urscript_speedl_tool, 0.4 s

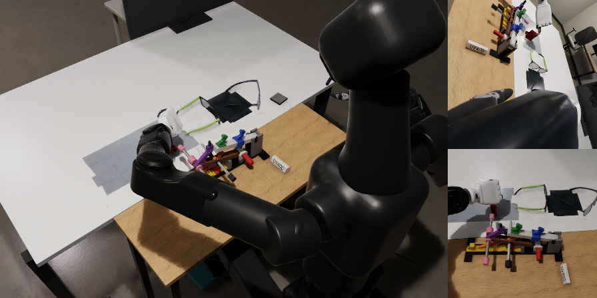R 328 845 1026, -87 49 -4, -42 -69 60, 26, tips -31 85 170, -32 134 177, -33 99 117, -52 101 114, -69 103 109. L -198 974 969, -50 70 50, 70 -1 71, 35, tips -7 84 174, -7 139 185, 6 98 122, 25 101 123, 44 103 122. Camera 1054, 0 74 68, 100 0 0

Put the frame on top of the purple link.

speedl(in_tool([-0.014, -0.026, -0.004, -0.01, 0.04, 0.04]), a=5) # right
rq_move(172) # right
set_thumb([0.000, 0.000, 0.000]) # right
set_index([0.000, 0.000, 0.000]) # right
set_middle([0.000, 0.000, 0.000]) # right
set_ring([0.000, 0.000, 0.000]) # right
set_little([0.000, 0.000, 0.000]) # right
speedl(in_tool([0.000, 0.000, 0.000, 0.00, 0.00, 0.00]), a=5) # left
rq_move(151) # left
set_thumb([0.000, 0.000, 0.000]) # left
set_index([0.000, 0.000, 0.000]) # left
set_middle([0.000, 0.000, 0.000]) # left
set_ring([0.000, 0.000, 0.000]) # left
set_little([0.000, 0.000, 0.000]) # left
